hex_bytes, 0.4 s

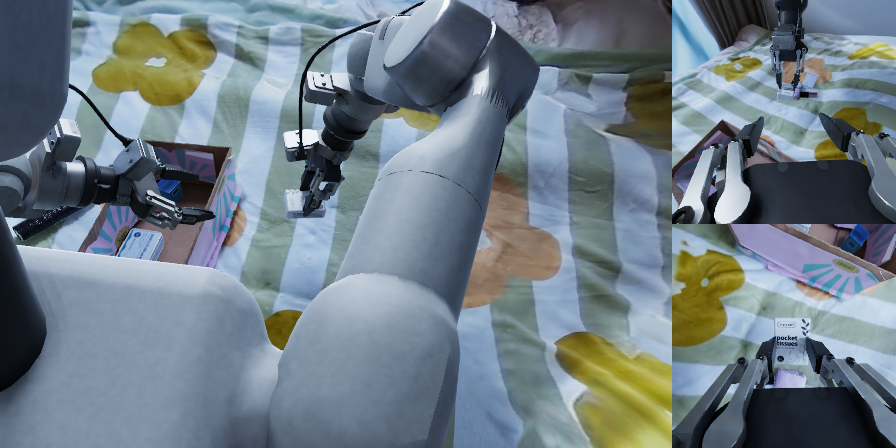R -45 863 798, -35 94 -1, -17 -5 98, 41. L -193 782 732, 76 54 36, 40 4 -91, 76. Camera 1006, 1 75 66, 100 -1 0

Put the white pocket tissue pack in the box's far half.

A7B77B7AC8FE836580C008008008008008008003D5
